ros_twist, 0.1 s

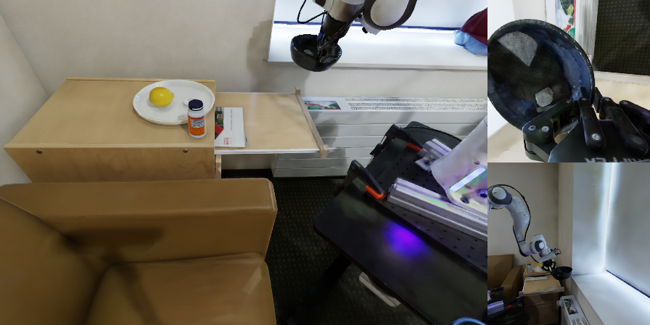R 503 -139 174, 25 -21 -95, -72 61 -33, 10. Camera 102 619 503, 48 -51 -71, -68 -73 6

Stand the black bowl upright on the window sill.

twist: {linear: {x: 0.027, y: -0.075, z: 0.004}, angular: {x: 0.00, y: 0.00, z: 0.00}}
gripper: {position: 0.000}
